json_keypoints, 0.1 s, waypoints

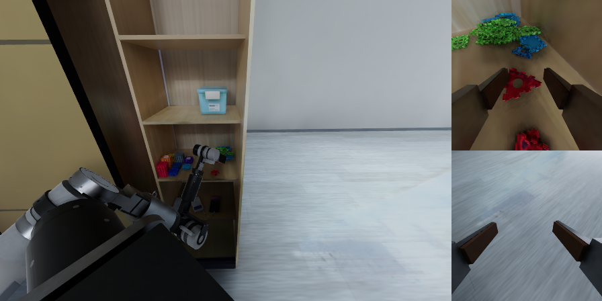R 703 -486 -211, 75 -1 -66, -2 -100 0, 74. L 741 613 49, 75 19 -63, 25 -97 0, 46. Base. Head 40 29. Camera 113 35 584, 67 57 -48, 64 -77 -1
{"right": {"points": [613.6, -484.6, -130.9, 704.2, -439.3, -210.6, 702.4, -533.3, -210.6]}, "left": {"points": [651.0, 590.1, 125.2, 749.3, 581.3, 49.4, 733.0, 645.1, 49.5]}, "base": [0.0, 0.0, 0.000], "head": [0.698, 0.499]}

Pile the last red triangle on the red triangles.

{"right": {"points": [613.5, -484.6, -131.7, 704.1, -439.3, -211.3, 702.4, -533.2, -211.3]}, "left": {"points": [628.2, 568.9, 134.0, 724.3, 577.0, 58.1, 706.4, 625.8, 58.3]}, "head": [0.695, 0.498]}
